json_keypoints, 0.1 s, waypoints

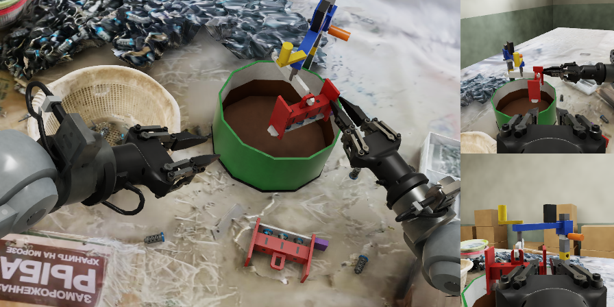R 563 -135 176, 91 42 1, 42 -91 0, 20. L 422 102 246, 46 -78 -42, -86 -50 -2, 31. Camera 9 197 851, 55 -17 -82, -9 -99 14
{"right": {"points": [453.7, -184.6, 174.8, 554.5, -116.6, 175.8, 571.0, -152.5, 175.6]}, "left": {"points": [366.4, 195.7, 296.8, 399.8, 89.3, 245.5, 444.0, 115.0, 246.6]}}

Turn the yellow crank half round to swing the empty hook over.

{"right": {"points": [444.7, -189.6, 178.6, 543.5, -117.4, 179.6, 563.5, -160.5, 179.7]}, "left": {"points": [367.2, 196.6, 297.2, 399.4, 89.5, 246.3, 444.6, 115.8, 246.5]}}
